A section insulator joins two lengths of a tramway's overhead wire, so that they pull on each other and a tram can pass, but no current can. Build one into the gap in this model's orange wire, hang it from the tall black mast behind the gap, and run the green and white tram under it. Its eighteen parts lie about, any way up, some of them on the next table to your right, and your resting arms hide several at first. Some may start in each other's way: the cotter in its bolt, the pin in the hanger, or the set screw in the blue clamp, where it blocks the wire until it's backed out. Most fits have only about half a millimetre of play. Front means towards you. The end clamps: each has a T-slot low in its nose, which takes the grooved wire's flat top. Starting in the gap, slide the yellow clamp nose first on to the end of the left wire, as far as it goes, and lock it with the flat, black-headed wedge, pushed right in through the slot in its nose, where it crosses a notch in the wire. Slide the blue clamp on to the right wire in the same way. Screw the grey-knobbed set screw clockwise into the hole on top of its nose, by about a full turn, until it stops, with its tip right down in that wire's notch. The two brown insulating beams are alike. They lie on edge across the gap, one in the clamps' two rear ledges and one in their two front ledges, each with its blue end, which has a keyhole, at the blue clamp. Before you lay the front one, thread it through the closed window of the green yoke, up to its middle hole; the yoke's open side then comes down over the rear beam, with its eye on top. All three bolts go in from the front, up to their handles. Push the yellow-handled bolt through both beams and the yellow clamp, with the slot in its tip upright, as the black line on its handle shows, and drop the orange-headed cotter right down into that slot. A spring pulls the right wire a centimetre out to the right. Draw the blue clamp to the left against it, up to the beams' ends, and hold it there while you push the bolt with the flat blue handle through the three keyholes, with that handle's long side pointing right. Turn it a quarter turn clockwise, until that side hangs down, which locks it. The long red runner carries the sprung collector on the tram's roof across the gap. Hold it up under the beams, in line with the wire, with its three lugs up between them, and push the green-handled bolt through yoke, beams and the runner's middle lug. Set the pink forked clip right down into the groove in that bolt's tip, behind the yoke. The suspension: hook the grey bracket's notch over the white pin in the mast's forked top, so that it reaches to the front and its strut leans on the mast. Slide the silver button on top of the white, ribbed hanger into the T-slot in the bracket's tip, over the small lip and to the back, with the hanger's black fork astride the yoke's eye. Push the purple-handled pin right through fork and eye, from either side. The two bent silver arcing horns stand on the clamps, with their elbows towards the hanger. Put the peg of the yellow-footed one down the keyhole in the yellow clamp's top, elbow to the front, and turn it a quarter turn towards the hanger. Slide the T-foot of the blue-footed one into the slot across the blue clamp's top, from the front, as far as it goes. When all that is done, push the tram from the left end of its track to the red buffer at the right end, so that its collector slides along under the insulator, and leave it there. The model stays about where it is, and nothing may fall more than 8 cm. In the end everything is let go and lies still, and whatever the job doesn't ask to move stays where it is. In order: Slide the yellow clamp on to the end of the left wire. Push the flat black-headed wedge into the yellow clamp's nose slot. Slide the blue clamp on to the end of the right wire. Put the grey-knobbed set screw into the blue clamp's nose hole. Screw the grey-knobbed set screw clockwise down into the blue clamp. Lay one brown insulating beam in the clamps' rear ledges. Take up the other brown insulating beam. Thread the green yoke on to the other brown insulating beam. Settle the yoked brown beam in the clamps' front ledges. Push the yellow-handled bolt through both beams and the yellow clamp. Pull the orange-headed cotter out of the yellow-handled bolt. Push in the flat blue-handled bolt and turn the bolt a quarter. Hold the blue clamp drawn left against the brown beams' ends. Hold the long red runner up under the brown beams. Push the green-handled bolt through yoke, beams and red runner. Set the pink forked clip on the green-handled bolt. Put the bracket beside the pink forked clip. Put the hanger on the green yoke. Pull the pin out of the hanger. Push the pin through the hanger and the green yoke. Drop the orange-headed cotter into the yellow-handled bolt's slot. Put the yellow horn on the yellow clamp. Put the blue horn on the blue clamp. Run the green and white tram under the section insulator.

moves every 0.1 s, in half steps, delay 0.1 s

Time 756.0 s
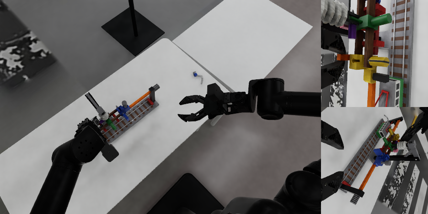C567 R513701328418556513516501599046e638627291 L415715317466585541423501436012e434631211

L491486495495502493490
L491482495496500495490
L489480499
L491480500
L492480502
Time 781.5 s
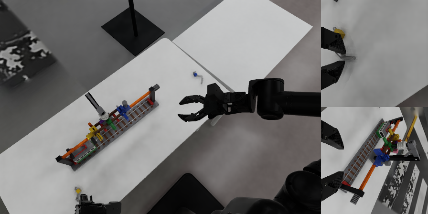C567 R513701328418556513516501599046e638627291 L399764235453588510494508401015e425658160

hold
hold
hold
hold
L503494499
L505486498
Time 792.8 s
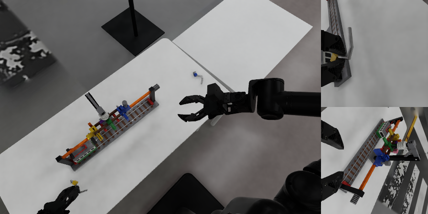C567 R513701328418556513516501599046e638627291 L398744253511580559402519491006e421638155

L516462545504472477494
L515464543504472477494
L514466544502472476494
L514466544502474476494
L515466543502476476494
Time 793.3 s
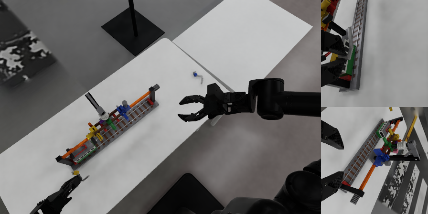C567 R513701328418556513516501599046e638627291 L402735262511576564413539470006e420637157

L515468540501476473494
L516468541502476471494
L516468541502476471494
L516470541501478469494
L518470542503480470494
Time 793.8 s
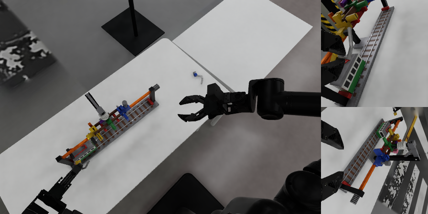C567 R513701328418556513516501599046e638627291 L407725274516571569437561452006e420637162

L516470541503482470494
L517472539504482468494
L516470541505482466494
L517472539505484466494
L516472541505486466494
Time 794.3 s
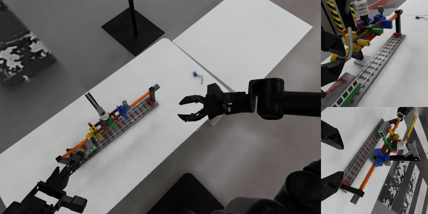C567 R513701328418556513516501599046e638627291 L412717284523563574464577447006e420639167

L516470541507488467494
L516470541507488467494
L519472540508488465494
L519472540510490465494
L519474540510492465494
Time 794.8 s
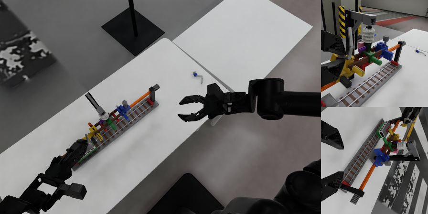C567 R513701328418556513516501599046e638627291 L417706296533547582499587451006e421643174

L516474541511492467494
L515476540512492470494
L509490533509494475494
L507502524506496481494
L501508514504498489494
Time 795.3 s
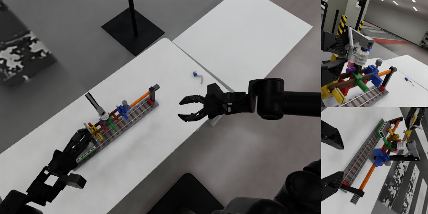C567 R513701328418556513516501599046e638627291 L421700306538529588525588460006e423649181

L499512511
L495514509
L496514507502498496494
L497512505
L498514504
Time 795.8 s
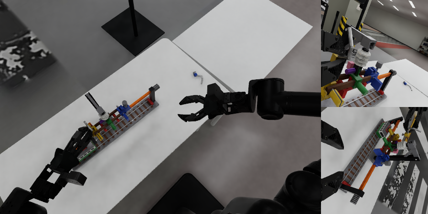C567 R513701328418556513516501599046e638627291 L420702308538526589528588462006e426653186

L498512504
L499510502
L499506502
hold
hold
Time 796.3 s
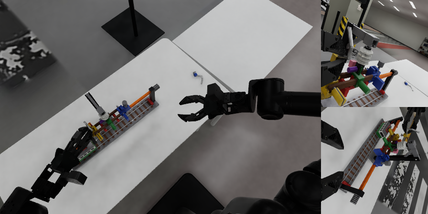C567 R513701328418556513516501599046e638627291 L419704309538525589529588463006e427655189

L504502500
L504502500
hold
hold
hold
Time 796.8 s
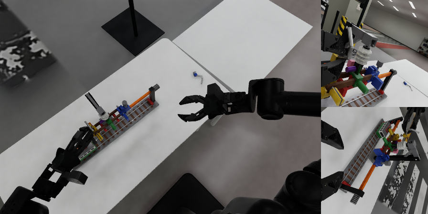C567 R513701328418556513516501599046e638627291 L420704309538525589529588462006e427655189

L498504499
L500506500
L502510501502500501494
L507512504
L505512503502500501494
L504508502
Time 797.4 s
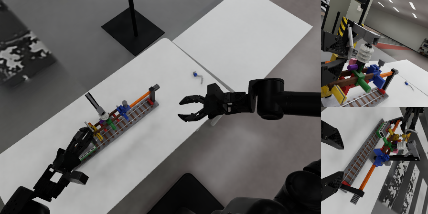C567 R513701328418556513516501599046e638627291 L420706309538525589529589464006e428656190

L504502502
hold
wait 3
L502502501
L500502500498500499494
L500504500
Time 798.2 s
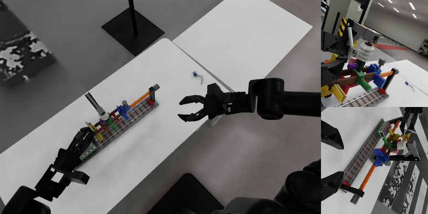C567 R513701328418556513516501599046e638627291 L420707309537524589529589464006e428657190

hold
hold
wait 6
L501500498497500501494
L499500497
L498496499
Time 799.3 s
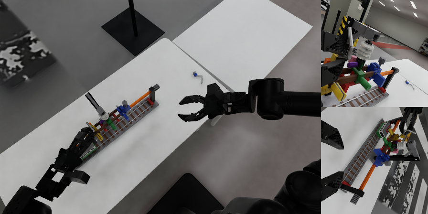C567 R513701328418556513516501599046e638627291 L420708309537526589529588463006e428657190

L498498499
hold
hold
hold
hold
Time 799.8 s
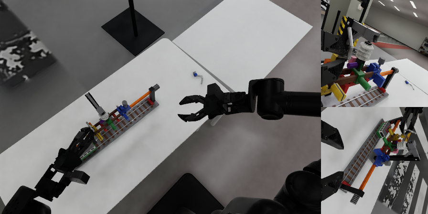C567 R513701328418556513516501599046e638627291 L420707309538526589529588462006e428657189

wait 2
L500502500497500501494
L503504499
L502506501
L502510501
L503512499e499502497
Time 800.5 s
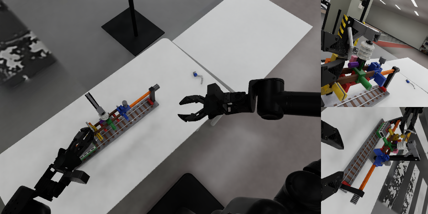C567 R513701328418556513516501599046e638627291 L420707309537527589528588462006e428656189

L504514497e500502496
L504514497
L504512497e498500492
L504512497e496500491
L504512497e496500491
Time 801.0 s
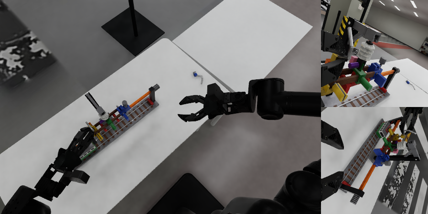C567 R513701328418556513516501599046e638627291 L420708309537526589529588462006e428657190

L504512497e496500491
L504512497e496498491
L502510496e496498491
Le494496490
Le494496490
